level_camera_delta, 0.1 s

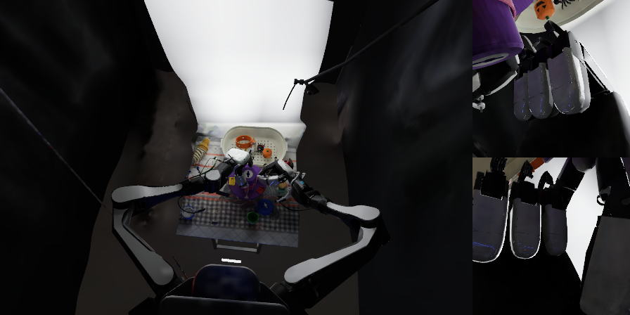R 116 1070 549, -99 1 10, -10 -25 -96, 12, tips 36 89 69, 38 51 74, 22 74 7, 37 72 -7, 50 71 -23. L 56 1038 541, 62 77 -16, 25 0 97, 70, tips 21 -119 81, 21 -23 83, 19 -76 9, 34 -74 0, 49 -77 -18. Camera 1162, 1 86 52, 100 -1 0

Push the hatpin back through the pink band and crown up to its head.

R502500498500499501488t500500500i500500500 L500500500500500500455
